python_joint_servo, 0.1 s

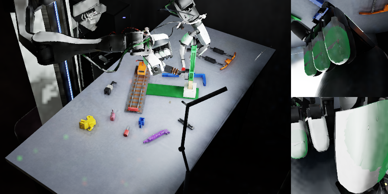R joints 3 -85 86 -126 59 15, 463 20 193, -8 -4 -100, 17 -99 2, 31, tips 34 100 73, 35 44 78, 22 75 8, 38 73 -4, 53 71 -16. L joints 13 -55 76 23 47 -14, 472 244 116, 2 -77 -64, 70 47 -54, 26, tips 27 -99 79, 26 -47 80, 19 -74 16, 36 -73 4, 52 -73 -7. Camera 999 -866 1044, -40 59 -70, 83 56 0
right.servo_j([0.049, -1.482, 1.505, -2.194, 1.028, 0.256])
right.gripper.move(0.031)
right.move_thumb(0.034, 0.100, 0.073)
right.move_index(0.035, 0.044, 0.078)
right.move_middle(0.022, 0.075, 0.008)
right.move_ring(0.038, 0.073, -0.004)
right.move_little(0.053, 0.071, -0.016)
left.servo_j([0.224, -0.960, 1.329, 0.401, 0.814, -0.238])
left.gripper.move(0.026)
left.move_thumb(0.027, -0.099, 0.079)
left.move_index(0.026, -0.047, 0.080)
left.move_middle(0.019, -0.074, 0.016)
left.move_ring(0.036, -0.073, 0.004)
left.move_little(0.052, -0.073, -0.007)

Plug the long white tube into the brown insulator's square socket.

right.servo_j([0.029, -1.325, 1.356, -2.215, 0.930, 0.298])
right.gripper.move(0.037)
right.move_index(0.035, 0.045, 0.078)
left.servo_j([0.317, -0.858, 1.177, 0.608, 0.786, -0.440])
left.gripper.move(0.032)
left.move_thumb(0.027, -0.098, 0.078)
